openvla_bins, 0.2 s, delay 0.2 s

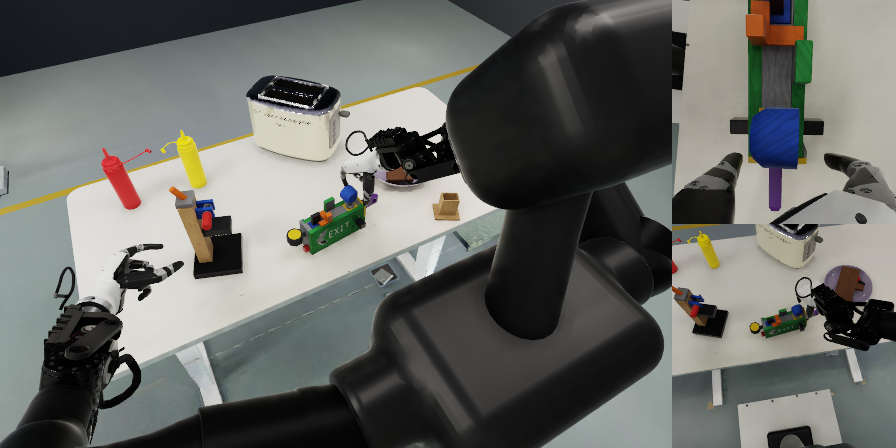R 48 -72 1008, -17 73 66, -59 -61 53, 61, tips -21 104 188, -19 181 202, -34 117 152, -55 123 145, -76 129 139. L -305 57 755, 72 -43 55, -69 -36 62, 70, tips 19 114 170, 20 214 181, 30 145 130, 52 150 125, 74 154 119. Camera 811, 0 -66 -75

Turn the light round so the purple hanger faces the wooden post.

128 133 133 128 128 128 185 128 128 128 128 128 128 128 128 128 128 128 128 128 128 128 128 128 128 128 128 128 202 128 128 128 128 128 128 128 128 128 128 128 128 128 128 128
